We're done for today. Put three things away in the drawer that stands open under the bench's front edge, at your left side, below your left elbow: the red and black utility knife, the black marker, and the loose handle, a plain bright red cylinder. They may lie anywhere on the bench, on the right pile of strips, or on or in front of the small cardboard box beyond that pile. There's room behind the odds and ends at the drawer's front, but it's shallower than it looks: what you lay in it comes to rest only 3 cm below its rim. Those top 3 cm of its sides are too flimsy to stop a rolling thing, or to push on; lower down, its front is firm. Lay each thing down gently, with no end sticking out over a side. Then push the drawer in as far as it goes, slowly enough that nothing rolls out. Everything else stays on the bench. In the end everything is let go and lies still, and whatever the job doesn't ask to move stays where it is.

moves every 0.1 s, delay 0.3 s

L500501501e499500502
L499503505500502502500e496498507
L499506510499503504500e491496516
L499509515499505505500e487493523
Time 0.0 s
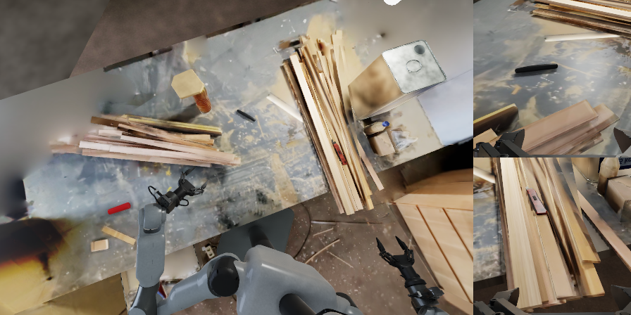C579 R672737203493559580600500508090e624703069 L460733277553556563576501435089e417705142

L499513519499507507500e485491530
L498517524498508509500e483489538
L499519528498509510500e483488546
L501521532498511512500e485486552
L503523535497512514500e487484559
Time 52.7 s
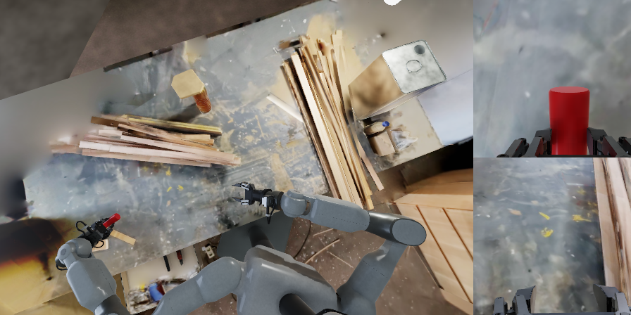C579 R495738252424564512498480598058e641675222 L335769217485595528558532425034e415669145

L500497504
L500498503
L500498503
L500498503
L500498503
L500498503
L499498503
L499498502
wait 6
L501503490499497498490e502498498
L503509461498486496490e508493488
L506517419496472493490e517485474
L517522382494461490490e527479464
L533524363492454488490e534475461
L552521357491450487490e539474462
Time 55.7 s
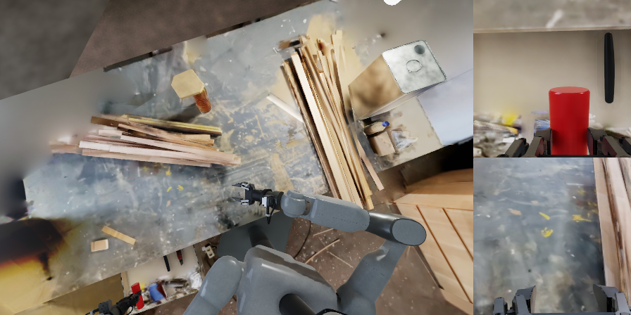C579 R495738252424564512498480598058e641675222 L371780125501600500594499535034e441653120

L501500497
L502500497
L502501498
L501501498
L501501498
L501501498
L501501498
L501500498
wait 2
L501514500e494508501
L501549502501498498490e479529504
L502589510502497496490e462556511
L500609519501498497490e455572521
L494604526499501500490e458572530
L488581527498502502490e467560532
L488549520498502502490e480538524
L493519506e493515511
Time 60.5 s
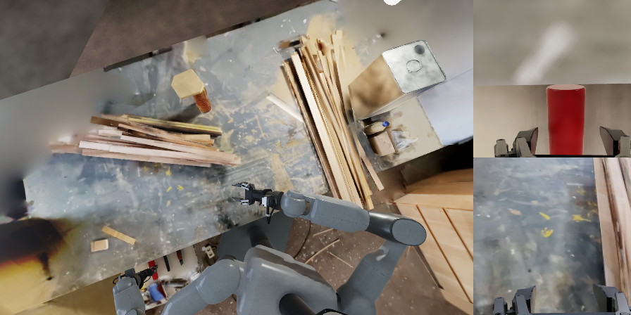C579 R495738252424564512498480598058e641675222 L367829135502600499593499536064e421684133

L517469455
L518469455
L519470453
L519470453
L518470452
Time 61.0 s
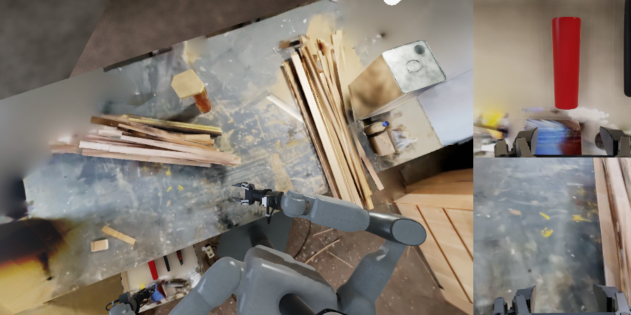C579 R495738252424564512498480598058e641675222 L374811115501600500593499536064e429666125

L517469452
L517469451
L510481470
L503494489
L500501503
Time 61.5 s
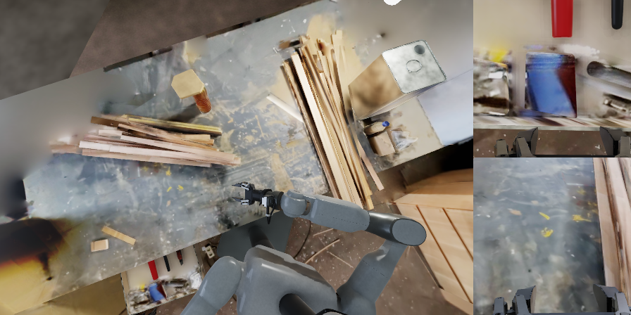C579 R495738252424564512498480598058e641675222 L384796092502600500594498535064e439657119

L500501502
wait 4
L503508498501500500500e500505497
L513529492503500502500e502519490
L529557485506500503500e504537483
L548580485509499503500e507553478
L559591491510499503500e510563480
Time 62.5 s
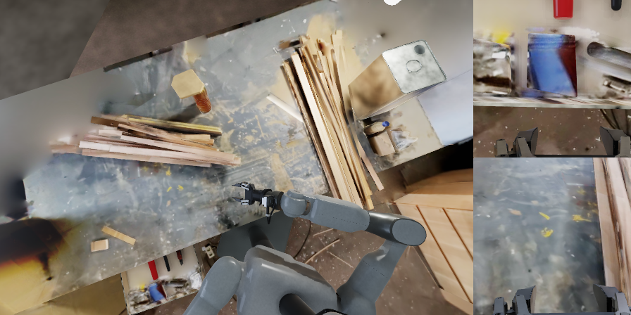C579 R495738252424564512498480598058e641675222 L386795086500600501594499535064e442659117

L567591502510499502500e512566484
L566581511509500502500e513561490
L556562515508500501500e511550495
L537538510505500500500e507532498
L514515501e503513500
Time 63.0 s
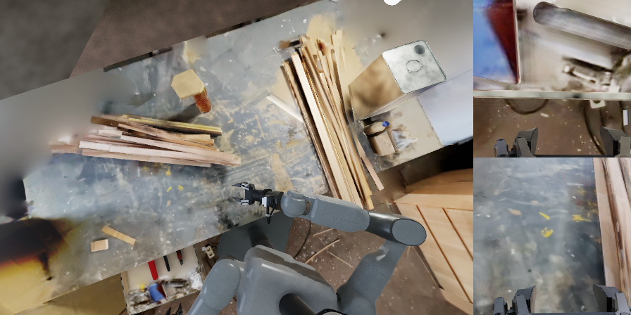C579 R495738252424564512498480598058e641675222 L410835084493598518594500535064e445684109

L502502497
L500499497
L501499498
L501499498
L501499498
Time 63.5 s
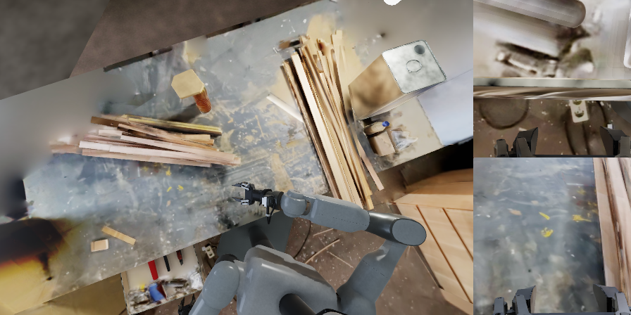C579 R495738252424564512498480598058e641675222 L422849088492597524594499535064e448696108

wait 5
L498500506
L496500511
L494500515501500500500
L493500516e503498498
L492500516502500501500e504498497
L492500517
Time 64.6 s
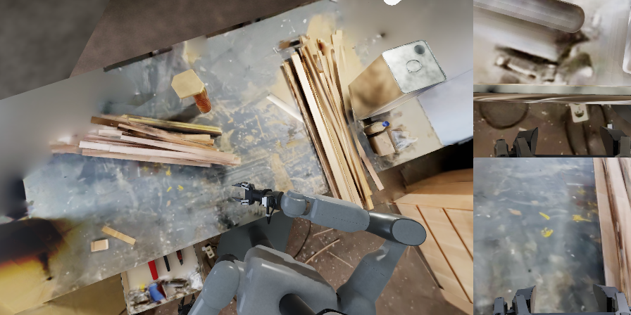C579 R495738252424564512498480598058e641675222 L422849090493597524594499535064e447695108

L493500516
L493499513
L491499518502500502500
L489500522503500502500
L489501524503500501500
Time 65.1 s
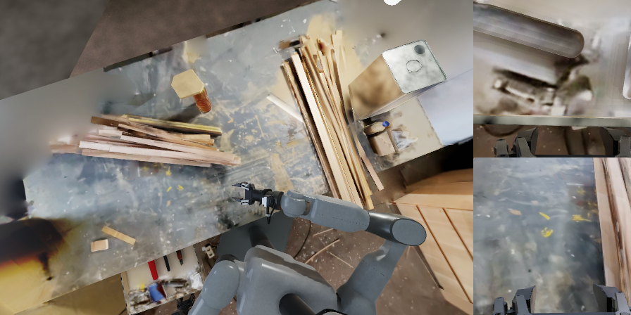C579 R495738252424564512498480598058e641675222 L420848095493597524594498535064e447694108

L489501524503500501500
L489500523503500501500
L490500522
L490500521
L491500518
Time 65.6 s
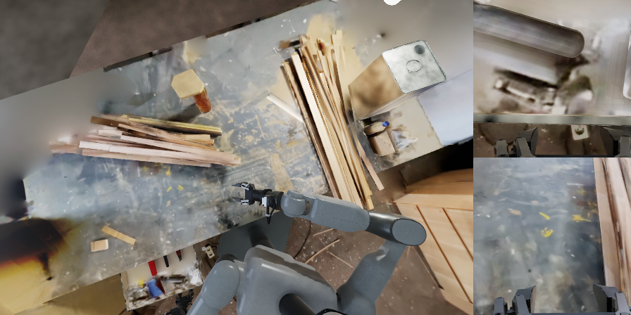C579 R495738252424564512498480598058e641675222 L418848102492596526594499535064e445693109

L491500519503500502500
L490500520503500502500
L490500521
L490500523
L489500524
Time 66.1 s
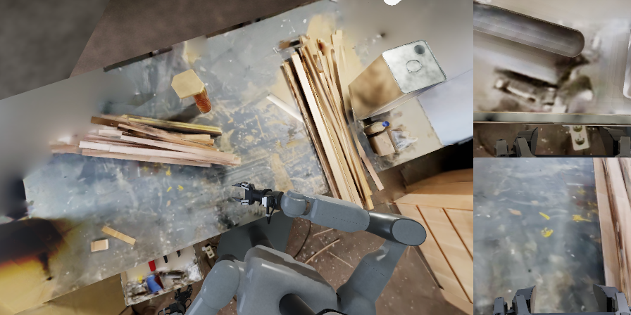C579 R495738252424564512498480598058e641675222 L415848108491596527594499535064e443692110

L489500524503500501500
L490500523503500501500
L492500519e492500506
L492500519502500501500e491500507
L492500519
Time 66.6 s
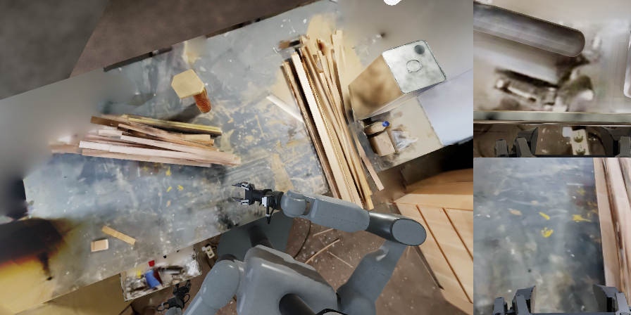C579 R495738252424564512498480598058e641675222 L413848115491595528594499535064e441691111

L492500519503500501500
L492500520
L492500521
L491499524
L490499525503500501500
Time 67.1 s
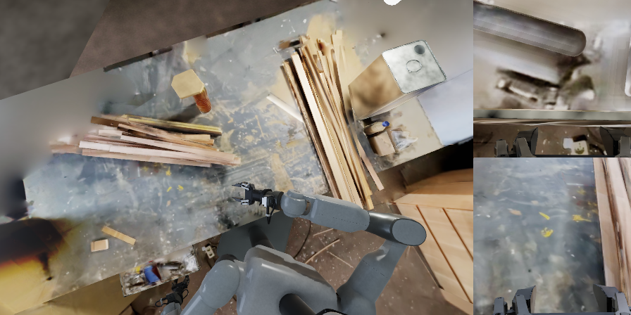C579 R495738252424564512498480598058e641675222 L410848121490595530594499535064e438691114

L491499522503500501500
L492500520503500501500
L492500520
L492500521
L491500524503500501500
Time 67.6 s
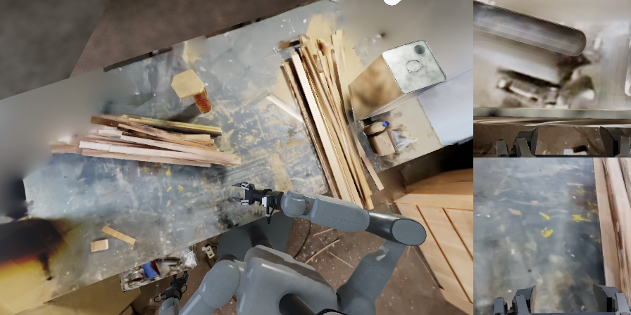C579 R495738252424564512498480598058e641675222 L408848128490594531594499535064e437691115

L490499525503500501500
L490499525503500501500
L491499525503500501500
L492500520
L493500520
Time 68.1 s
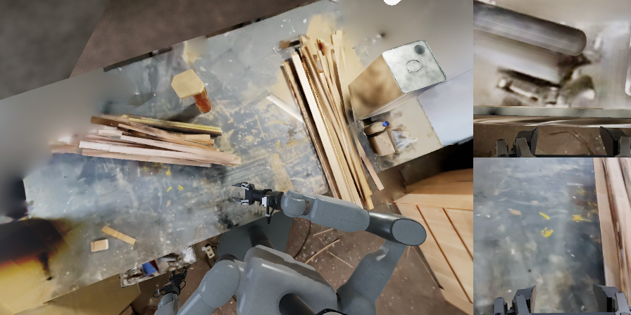C579 R495738252424564512498480598058e641675222 L405848134489594532594499535064e435691117

L492500520502500501500
L492499522503500501500
L491499524503500501500
L490499526503500501500
L490499526503500501500
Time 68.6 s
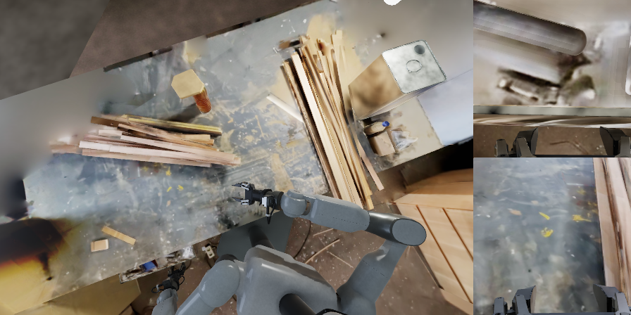C579 R495738252424564512498480598058e641675222 L403848140489594533594499535064e433691118

L491499525503500501500
L492499521
L493499518
L494499517502500501500
L494499517
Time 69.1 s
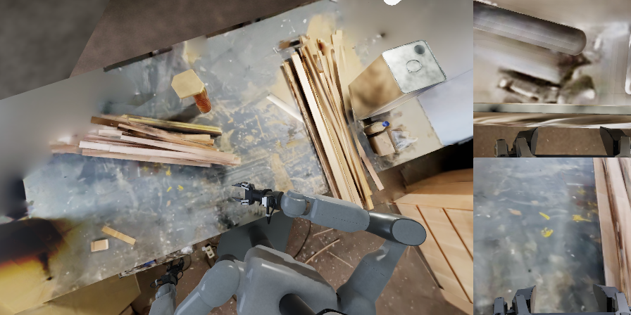C579 R495738252424564512498480598058e641675222 L400848147488593535594499535064e431692120

L493499517
L493499518
L493499518503500501500
L494499516503500501500
L495499515
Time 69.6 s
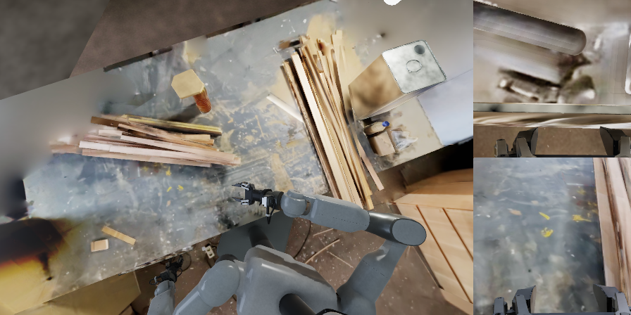C579 R495738252424564512498480598058e641675222 L399848151488593536594499535064e430692121

L495499513
L495499513
L495499514
L494499514
L494499515
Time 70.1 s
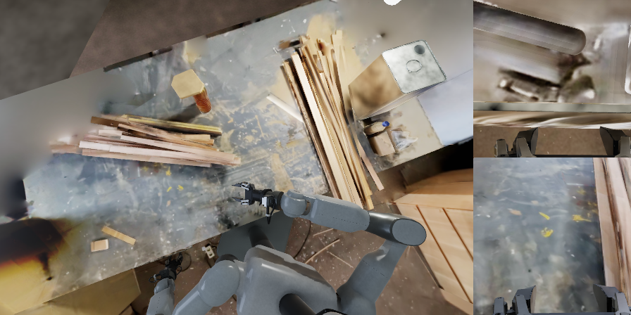C579 R495738252424564512498480598058e641675222 L398848154488592537594499534064e430693122

L495499515
L495499514503500501500
L495499514
L495499513
L495499513
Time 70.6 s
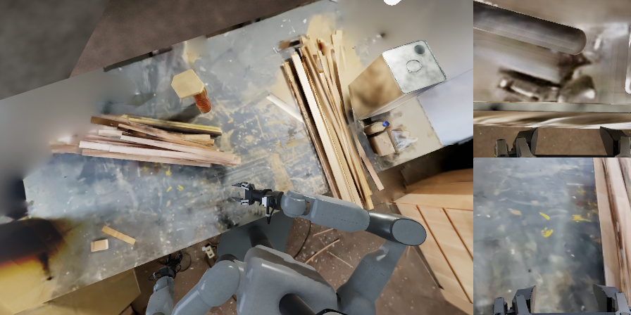C579 R495738252424564512498480598058e641675222 L397848157488592537594499534064e429693122

L496499511
L496498511
L496498511
L496498511
L496498511
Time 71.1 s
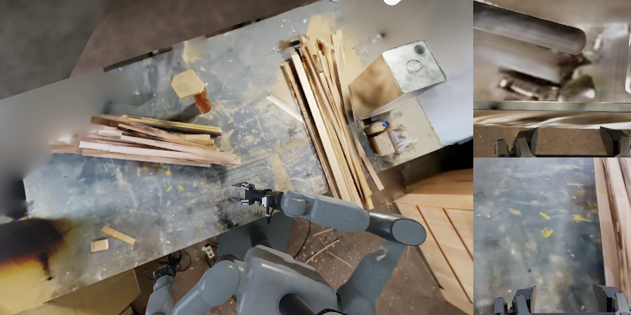C579 R495738252424564512498480598058e641675222 L396849158488592537594499534064e429693123

L496498511
L496498511
L496498511
L495498513
L495498515
L494498517
L494498518
L493497519503500501500
L493497521503500501500
L492497523503500501500
L492497524504500502500
L491496526504500502500
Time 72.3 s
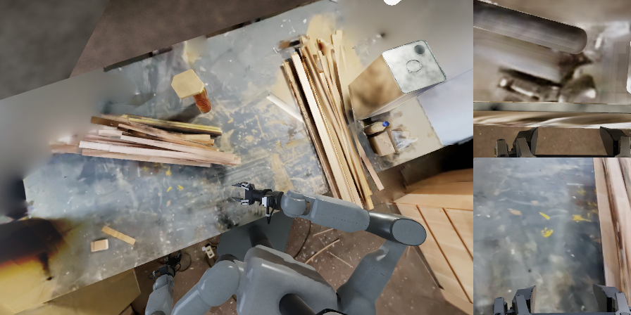C579 R495738252424564512498480598058e641675222 L396849158488593536594499535064e428693123

L500500500500500500500
hold
L499500502
L499500503
L499500503
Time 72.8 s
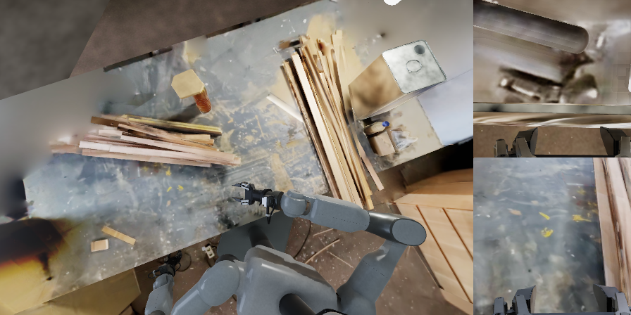C579 R495738252424564512498480598058e641675222 L396849158488593535594499535064e428693123

L499500503
L506488485
L512476468
L515470453
L516470455
L511483474
L505495491
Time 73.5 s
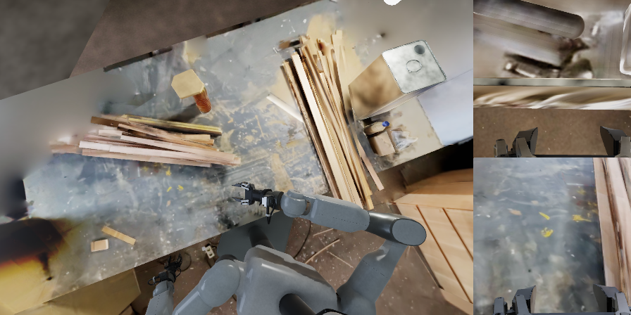C579 R495738252424564512498480598058e641675222 L399843150488593536594499534064e430688121

L502500504
L500500502
hold
hold
hold
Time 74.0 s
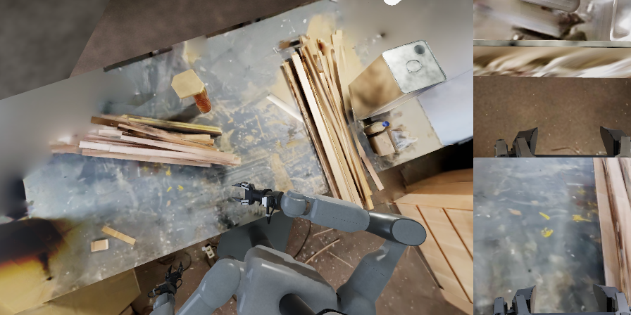C579 R495738252424564512498480598058e641675222 L402837140488593535594499535064e434681117

hold
hold
hold
hold
hold
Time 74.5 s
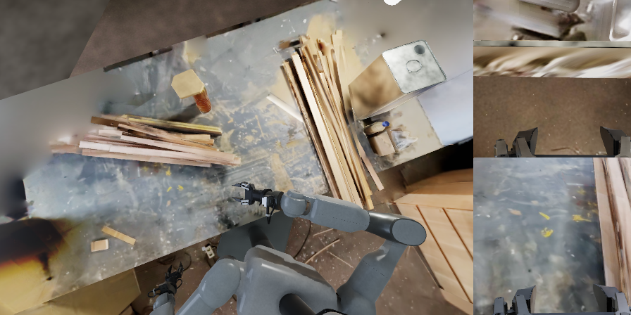C579 R495738252424564512498480598058e641675222 L402837141488593535594499535064e434681117

hold
hold
hold
hold
hold
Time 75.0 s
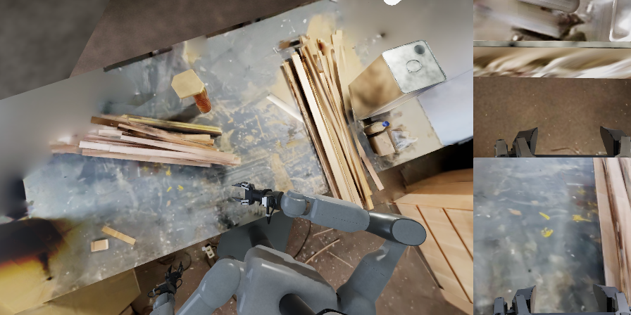C579 R495738252424564512498480598058e641675222 L402837141488593535594499535064e434681118

hold
hold
hold
hold
hold
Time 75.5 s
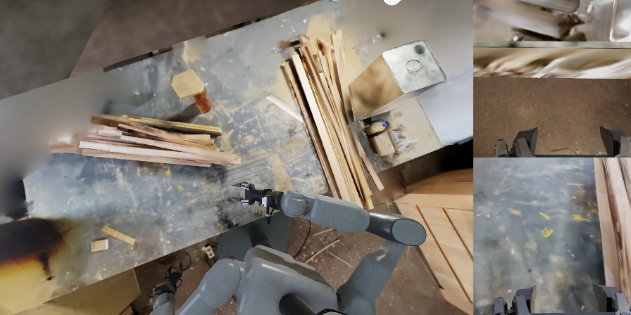C579 R495738252424564512498480598058e641675222 L402837141488593535594499535064e434681118

done
